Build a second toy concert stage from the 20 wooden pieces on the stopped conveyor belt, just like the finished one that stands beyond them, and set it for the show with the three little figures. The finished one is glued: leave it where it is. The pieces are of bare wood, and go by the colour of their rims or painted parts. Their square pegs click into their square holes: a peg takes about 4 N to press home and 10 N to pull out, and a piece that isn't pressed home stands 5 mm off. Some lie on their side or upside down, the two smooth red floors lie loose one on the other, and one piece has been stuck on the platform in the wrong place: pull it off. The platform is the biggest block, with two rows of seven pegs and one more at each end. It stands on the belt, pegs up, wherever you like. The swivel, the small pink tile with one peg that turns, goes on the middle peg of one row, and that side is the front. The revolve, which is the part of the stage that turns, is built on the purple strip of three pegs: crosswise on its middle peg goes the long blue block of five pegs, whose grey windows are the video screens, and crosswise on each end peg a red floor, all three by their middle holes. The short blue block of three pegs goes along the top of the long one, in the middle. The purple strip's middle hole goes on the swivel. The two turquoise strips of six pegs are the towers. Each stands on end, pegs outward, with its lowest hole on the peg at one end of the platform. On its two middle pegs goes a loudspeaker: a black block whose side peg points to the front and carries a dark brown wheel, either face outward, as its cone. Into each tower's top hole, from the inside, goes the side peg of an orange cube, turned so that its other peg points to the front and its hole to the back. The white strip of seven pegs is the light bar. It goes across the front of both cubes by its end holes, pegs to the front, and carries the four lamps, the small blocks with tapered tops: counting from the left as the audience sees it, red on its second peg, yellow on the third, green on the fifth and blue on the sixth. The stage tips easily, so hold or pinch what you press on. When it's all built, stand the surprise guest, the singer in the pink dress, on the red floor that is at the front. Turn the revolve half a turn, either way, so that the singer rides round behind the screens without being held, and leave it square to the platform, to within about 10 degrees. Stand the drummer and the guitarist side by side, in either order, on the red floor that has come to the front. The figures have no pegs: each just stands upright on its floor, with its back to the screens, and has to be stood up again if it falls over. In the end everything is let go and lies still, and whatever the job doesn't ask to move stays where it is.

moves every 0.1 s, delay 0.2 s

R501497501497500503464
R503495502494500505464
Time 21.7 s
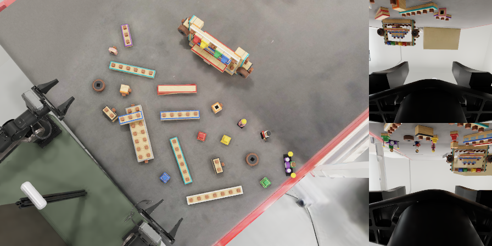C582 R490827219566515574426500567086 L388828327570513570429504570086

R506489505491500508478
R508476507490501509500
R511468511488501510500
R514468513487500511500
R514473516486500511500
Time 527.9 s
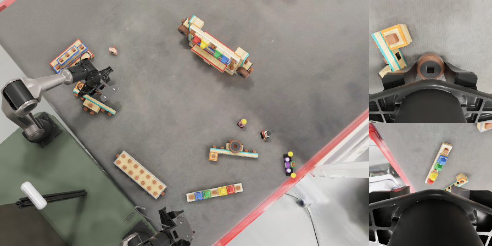C582 R501821208549582528451499587072 L410868338498600498571503570051

L505499510504501497490
L504500509504501497490
L503500508503501498490
L502499507503501498490
L502498507503501498490
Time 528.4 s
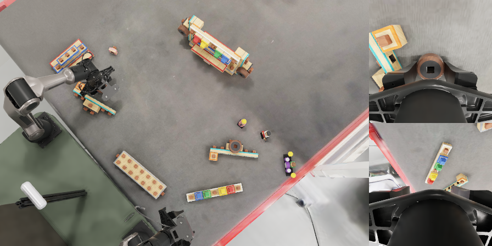C582 R501821208549582528451499587072 L411869339499600499572501570051

L502499507503501498490
L502499507503501499490
L502499507503501499490
L502499507503501498490
L503499506503501498490
L503499506503501498490
L501498503501501500515
L499498498499500501515
L499498499500500500510
L501495501
L501490501
L501485502
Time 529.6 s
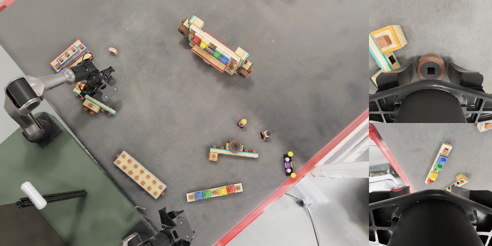C582 R501821208549582528451499587072 L410870338498600498572502570065

L501478502
L501470502
L504464503503500497500
L506461505504500496500
L506469505504500496500
L505477505503500497500
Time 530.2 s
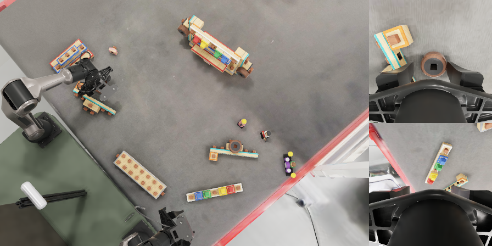C582 R501821208549582528451499587072 L409864337497600498572504570065

L505483505503500497500
L505485505503500497500
L506485506503500497500
L506485506503500497500
L504488505503500498500
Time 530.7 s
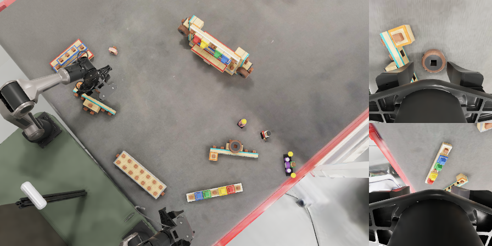C582 R501821208549582528451499587072 L410862338498600498572503570065

L502493503
L501497502
hold
hold
hold
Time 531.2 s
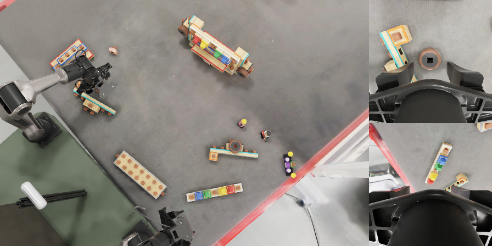C582 R501821208549582528451499587072 L411859339500600500571500570065

hold
L500492500
L500484500
L507478507
L513476515501499499500
L518483520
L518494520500500499500
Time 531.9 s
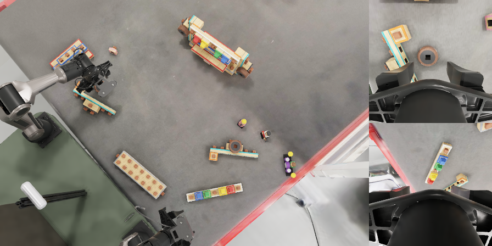C582 R501821208549582528451499587072 L413851341501600502572498570065

L516501517
L513502515
L508502510
L506503508
L505504508
